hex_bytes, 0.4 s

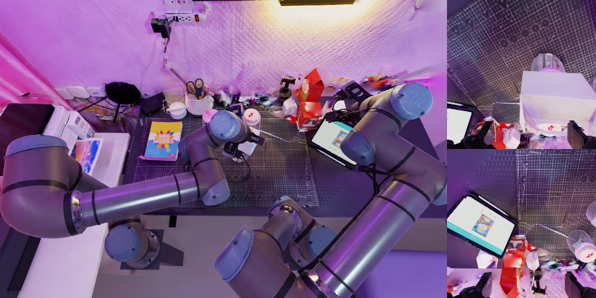R 389 654 467, 2 87 48, -100 1 3, 87. L 74 778 480, 28 86 42, -88 6 47, 87. Camera 1090, -2 88 48, 100 2 0

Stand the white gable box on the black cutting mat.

80080080080080080001B7FB80C7FD7FF7FE7F8000
